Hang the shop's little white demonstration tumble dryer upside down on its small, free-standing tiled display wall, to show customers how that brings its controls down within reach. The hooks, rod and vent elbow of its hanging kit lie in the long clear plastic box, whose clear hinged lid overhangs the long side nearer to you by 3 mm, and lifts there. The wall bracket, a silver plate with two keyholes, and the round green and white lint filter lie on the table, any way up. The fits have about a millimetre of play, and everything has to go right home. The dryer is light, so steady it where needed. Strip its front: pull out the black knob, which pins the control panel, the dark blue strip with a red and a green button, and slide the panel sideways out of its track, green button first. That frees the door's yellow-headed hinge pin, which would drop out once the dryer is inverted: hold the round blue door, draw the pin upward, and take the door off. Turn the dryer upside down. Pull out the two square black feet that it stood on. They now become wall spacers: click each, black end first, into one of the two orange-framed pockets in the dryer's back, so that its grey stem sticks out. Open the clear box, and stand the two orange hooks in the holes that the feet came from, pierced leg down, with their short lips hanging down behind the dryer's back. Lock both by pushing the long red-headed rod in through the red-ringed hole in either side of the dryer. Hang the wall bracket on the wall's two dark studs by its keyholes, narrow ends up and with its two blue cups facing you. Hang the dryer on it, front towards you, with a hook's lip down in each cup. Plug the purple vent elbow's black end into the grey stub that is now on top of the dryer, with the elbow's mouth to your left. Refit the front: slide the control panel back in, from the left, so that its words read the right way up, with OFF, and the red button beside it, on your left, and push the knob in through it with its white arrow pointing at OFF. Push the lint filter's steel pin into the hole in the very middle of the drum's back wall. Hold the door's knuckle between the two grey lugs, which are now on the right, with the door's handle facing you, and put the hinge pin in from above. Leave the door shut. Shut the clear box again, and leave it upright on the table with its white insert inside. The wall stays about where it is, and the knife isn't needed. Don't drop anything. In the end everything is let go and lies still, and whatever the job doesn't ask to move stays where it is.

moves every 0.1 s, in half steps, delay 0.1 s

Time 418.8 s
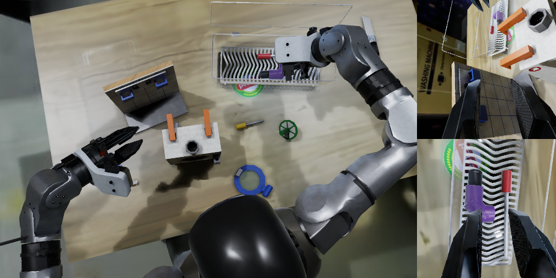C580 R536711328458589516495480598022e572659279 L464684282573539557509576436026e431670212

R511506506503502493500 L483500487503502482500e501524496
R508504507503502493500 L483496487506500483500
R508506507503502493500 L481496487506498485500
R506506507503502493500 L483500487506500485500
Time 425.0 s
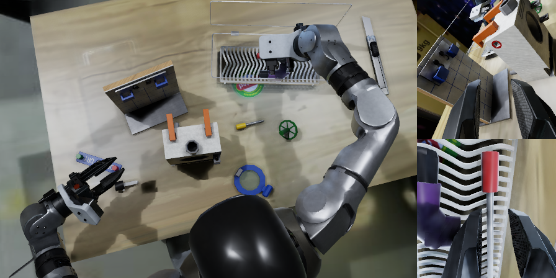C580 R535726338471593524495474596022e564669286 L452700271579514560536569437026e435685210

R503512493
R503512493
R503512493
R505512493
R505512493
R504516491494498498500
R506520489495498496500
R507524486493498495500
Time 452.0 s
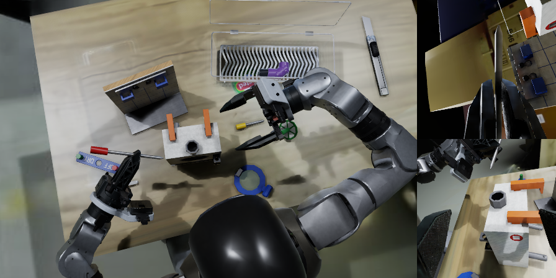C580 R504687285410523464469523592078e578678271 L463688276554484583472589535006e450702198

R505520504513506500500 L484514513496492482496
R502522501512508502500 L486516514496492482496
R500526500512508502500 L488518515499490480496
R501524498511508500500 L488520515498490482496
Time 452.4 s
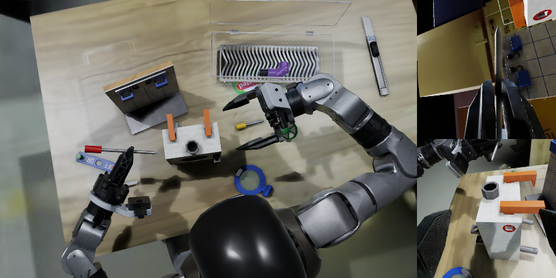C580 R504690286408525470473517595078e579680268 L459692278546482587479593531006e451703199

R501518498509504499500 L494514511499494487496
R501516498507504498500 L496514509500494489496
R499516497506504500500 L499514508500494489496
R500520496506506500500 L496516509500494489496
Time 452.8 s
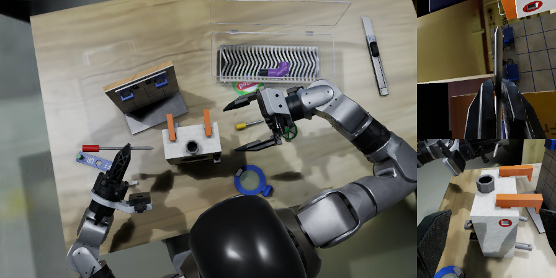C580 R504693286407526475477512597078e580682266 L457695280540479589485595528006e454705200

R500518496506506500500 L497516507500496489496
R500518494504504500500 L499514508500496489496
R500516494504502500500 L502510507501496492496
R500514494504502500500 L502508507501496492496
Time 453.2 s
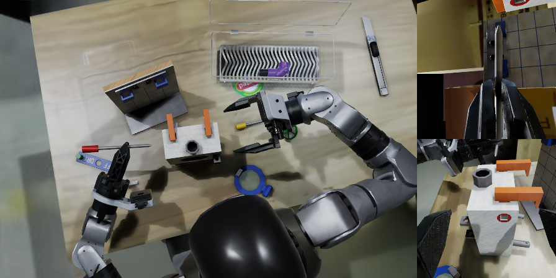C580 R504696286406526479480508598078e580684264 L456698282535478591490596527006e456707200

R500514494 L502508505500498494496
R500514494503502499500 L506508507500498494496
R498514493503502499500 L509506505502498494496
R498516493503504499500 L511504506502498494496
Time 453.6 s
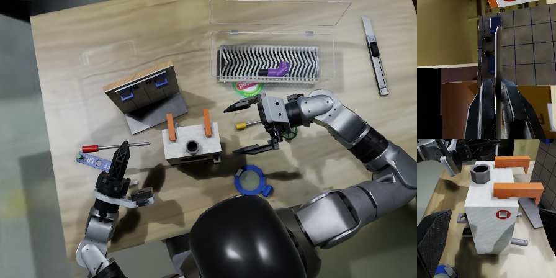C580 R504697286405526481482506598078e580685262 L455700283531478592492596526006e457708201

R499514491 L511506504502500494496
R499516491503502499500 L513506505502500494496
R499514491503502499500 L513506505502500494496
R499514491503502499500 L513504505502498494496
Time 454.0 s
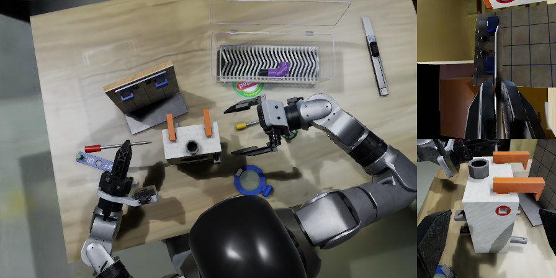C580 R504699286405526484485504599078e580686261 L456702283529477593495596526006e459709201

R499514491503502499500 L511504504
R499514491503502499500 L513504505502500494496
R499516491503502499500 L513504505502500494496
R499512491e499512487 L513502505
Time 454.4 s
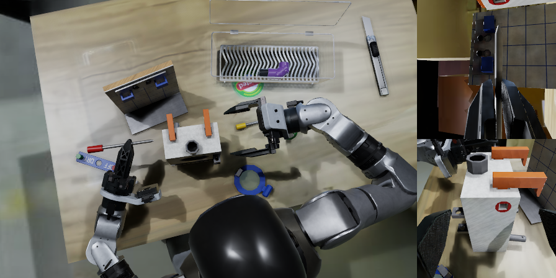C580 R504701286404527487487501599078e580687259 L456704284526476594496597525006e461709201

R499508491 L511500504
R501506492 L510496502
R501506492 L510494502
R500504494 L510494502
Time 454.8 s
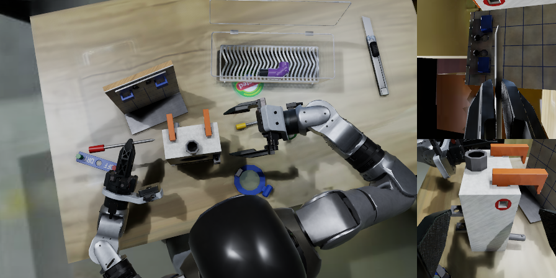C580 R504702286404527489488500599078e580689258 L456705284525477594497597525006e462710201

R500504494 L510494502
R501504492 L510494502
R501504492 L510494502
R500504494 L510492502
R500504494 L508494501
R500504494 L506492500
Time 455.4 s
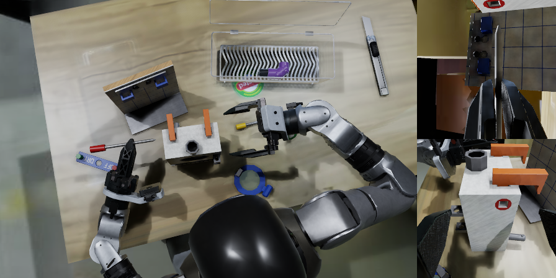C580 R504702286404527488488500599078e580689258 L457705284525476594498597525006e462710202

R501504492 L506494502
R501504492 L506492502
R500504494 L504494500
R500504494 L504494501
R500504494 L504494501
R500504494 L504494501
R500504494 L504494501
R500502494 L504494501
R500502496 L504494500
L504494500
L502496501
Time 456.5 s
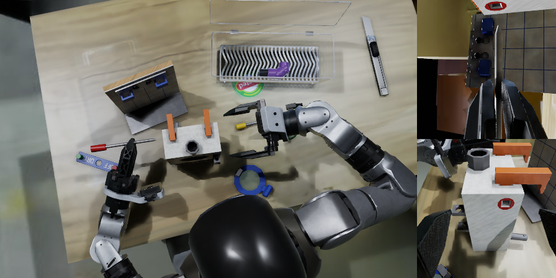C580 R504702285405527488488501599078e580689258 L457704285526476594498597526006e462710202

hold
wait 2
R484506496501500503500
R472510496
R467512496
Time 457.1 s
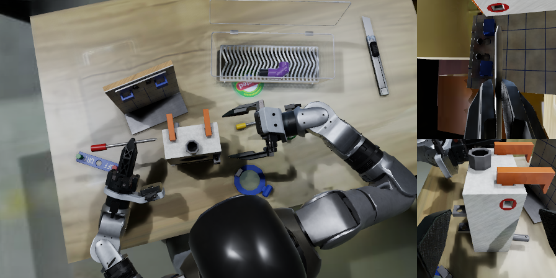C580 R502703285404526487487501599078e579689258 L458704285526475593498596526006e462710202

R472514494
R478510496
R481508495
R484506496
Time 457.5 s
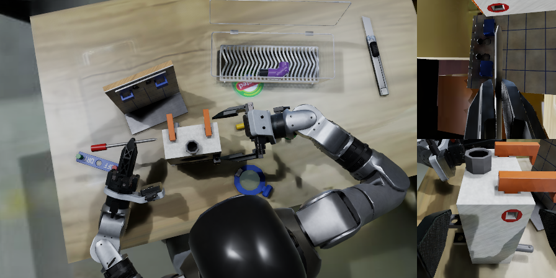C580 R498705284404526488487500599078e577692260 L458704285526475593498596526006e462710202

R484504496
R485502499
R486502497
R488502498
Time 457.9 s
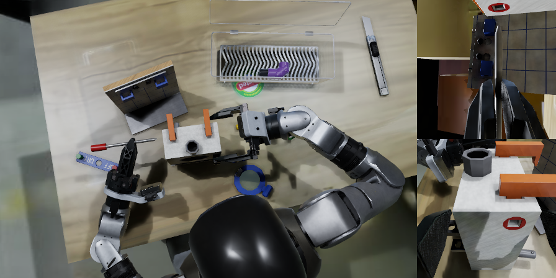C580 R495706284404526488487501599078e575693261 L457704285526475593498596526006e462710202

R491502496
R494500498
hold
hold
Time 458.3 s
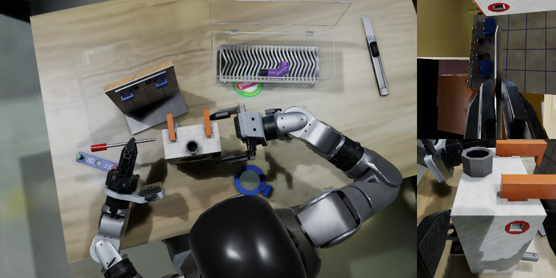C580 R494706284404527488487501599078e575694262 L457704285526475593498596526006e462710202

hold
R498498499501500503460
R500498500499500502460
R500498500499500502460
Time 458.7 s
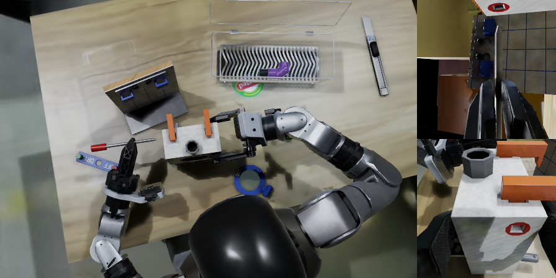C580 R494706284404526488487500599063e575694262 L457704285526475593498596526006e462710202

R500500500500500500460
R500500500500500500460
R502500501500500500460
hold
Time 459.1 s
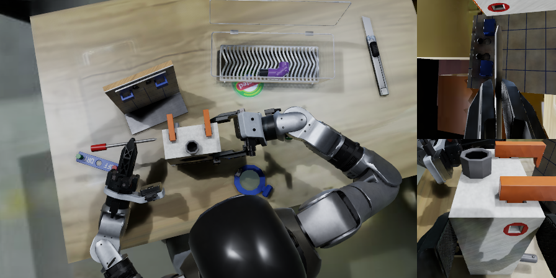C580 R494706284404526488488500599060e574694262 L458704285526475593498597526006e462710202

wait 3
L506500500
L511500500
L515498501499502502496
L517498500
L517500500
L517500500
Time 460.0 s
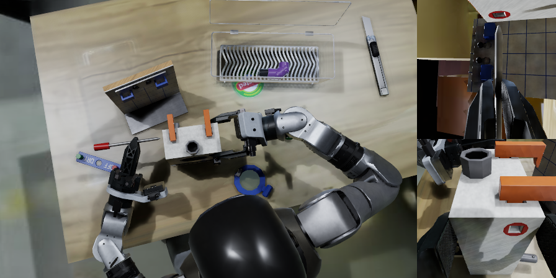C580 R494706284404526488487500599060e575694262 L459704285526475593498597526006e463710202

L515502501
L515504501
L515504499
L515504499
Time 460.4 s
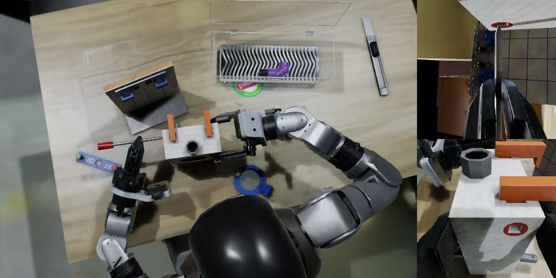C580 R494706284404526488487500599060e575694262 L461703285526475593499596526006e464711202

L517502500
L516502502
L519502501
L521502501
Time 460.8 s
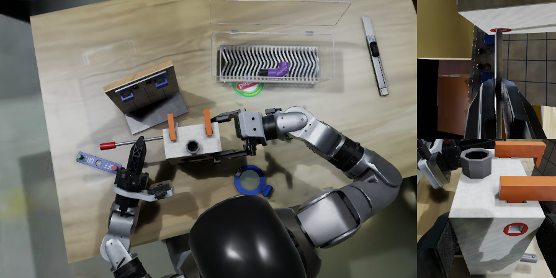C580 R494706284404526488488500599060e575694262 L462703286525475594498597526006e466711201

L521502501
L523502502
L521500501
R500500496 L522500500
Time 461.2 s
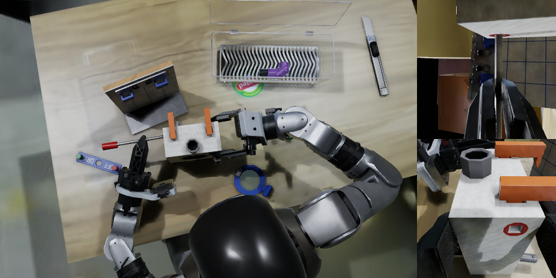C580 R494706285404526489489500599060e575694262 L463704286524475594498597526006e467712201

R498500495 L525500501501506503496
L519500501
L517500500
L515500499
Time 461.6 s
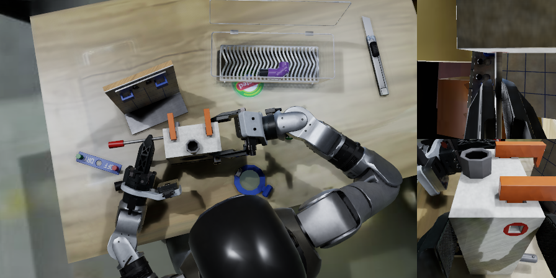C580 R494706284404526488488500599060e575694262 L467704286526475593499597526006e468712202

L517500500
L517500500
L517500500
L513500500
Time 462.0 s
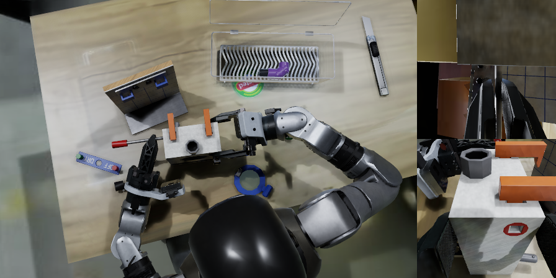C580 R494706284404526488488500599060e575694262 L468704286526475593499596526006e469712201

L509500499
L506500500
L506500500
L506500500
L506500500
L506500500
L504500500
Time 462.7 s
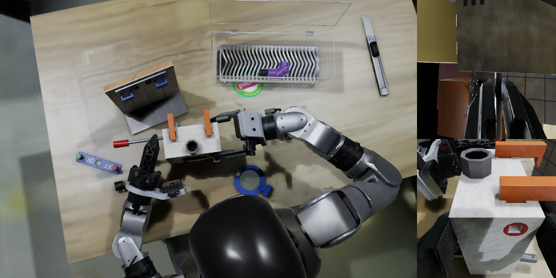C580 R494706284404526488488500599060e574694262 L469704286527475593498596526006e469712201

L504502500
L504502500
L504502500
hold
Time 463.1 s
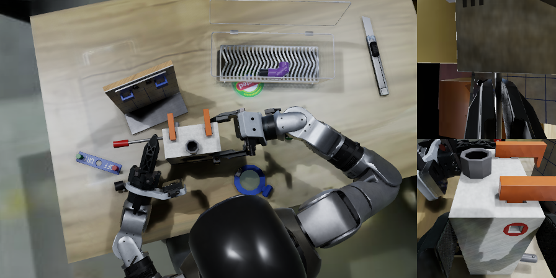C580 R494706284404526488488500599060e574694262 L469703286527475593497596527006e470712201

hold
L504502500
hold
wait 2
L496498499
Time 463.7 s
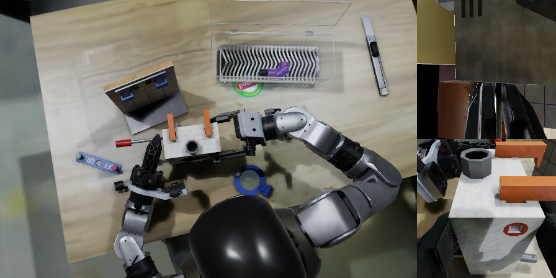C580 R494706284404526488488500599060e574694262 L470704286528475593498596526006e470712201

L496498499
L496498499500498500524
L496500499500498500524
L496500500500498500517
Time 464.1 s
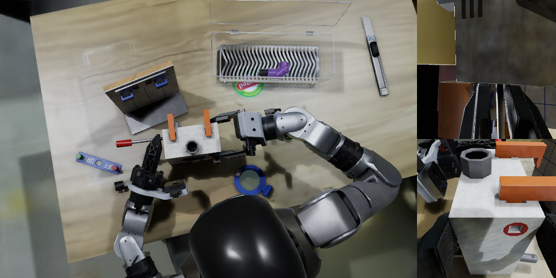C580 R494706284404526488488500599060e574694262 L470704286528475593498596526018e470712201

L496500500
L496500500
L496500500
L496500500
L498504489
L498506476
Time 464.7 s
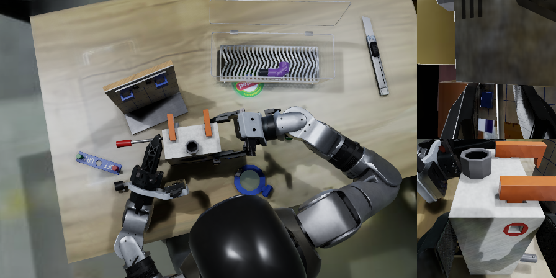C580 R494706284404526488488500599060e574694262 L470704286527476593498597526028e470712201

L501506468
L501502475
L491502479502502501478
L479502482502502501478
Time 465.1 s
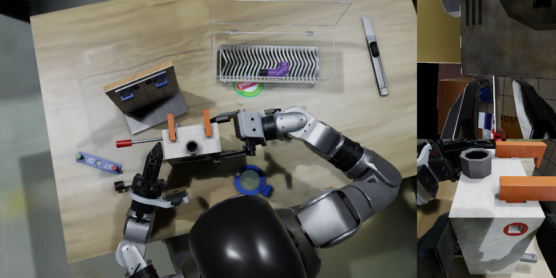C580 R494706284404526488488500599060e574694262 L470705282527476593498597526022e471711197

L470504482500500500490
L468502484
L464502487
L463502490
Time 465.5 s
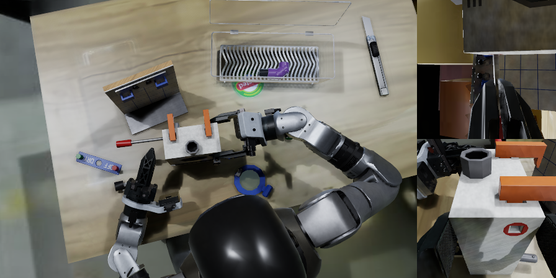C580 R494706284404526488488500599060e574694262 L466706279528476593496596526002e468710196

L462500494
L459496495
L457496495
L462496494
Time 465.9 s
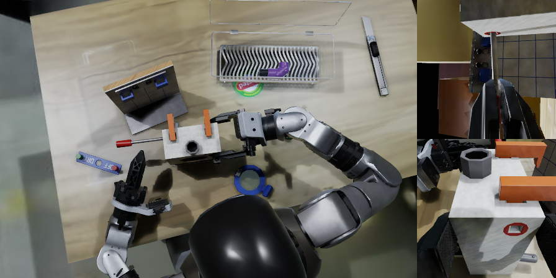C580 R494706284404526488488500599060e574694262 L461706279528476593497597526002e464709196

L462496494
L461496496
L457496495
L457496495
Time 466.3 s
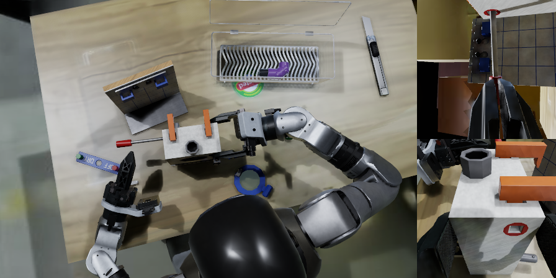C580 R494706284404526488488500599060e574694262 L456706278528476593497597525002e460708197

L459494495
L462494494503498499500
L470494495
L472494500
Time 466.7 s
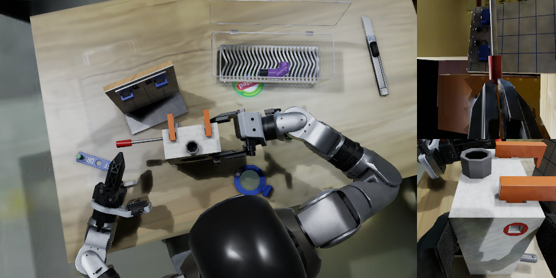C580 R494706284404526488488500599060e574694262 L451706278528476593497597526002e457707198

L473492505
L470492506
L473492505
L475492504
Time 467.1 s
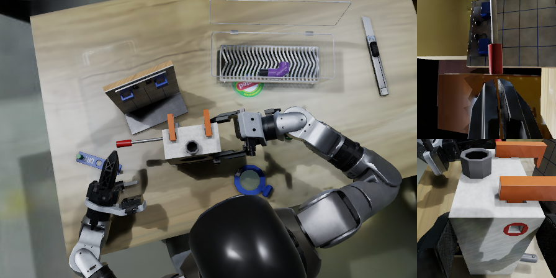C580 R494706284404526488488500599060e574694262 L448706279528476593497597526002e455706200

L475492504
L476492502
L478492502
L483492504
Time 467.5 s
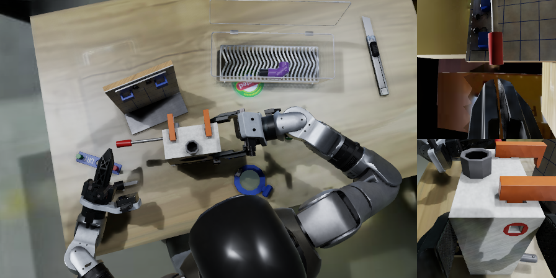C580 R494706284404526488488500599060e574694262 L445706280528476593497597526002e453705201

L487490506
L488490508
L490492509
L489492511
